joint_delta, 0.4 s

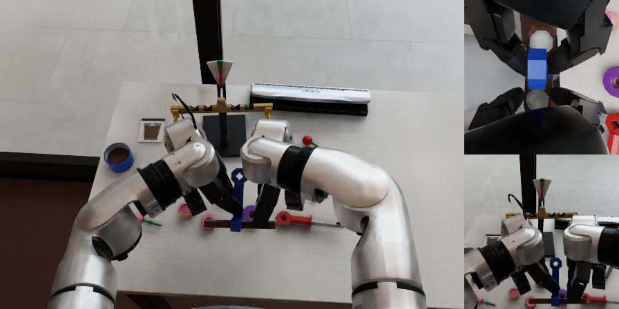R joints -85 -21 89 24 13 76 70, 234 -44 98, -85 28 -44, 43 -9 -90, 37, tips -14 51 127, -13 95 123, -48 37 56. L joints -68 18 -56 21 17 80 -82, 249 -3 103, -68 -69 -24, 41 -9 -91, 14, tips 20 75 120, 23 95 125, 51 42 48. Camera 0 -6 709, 50 1 -86, 1 -100 -1

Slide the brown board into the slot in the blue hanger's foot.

R494519503518502495508463i500500500 L500497501504499497500486t500500500i500500500
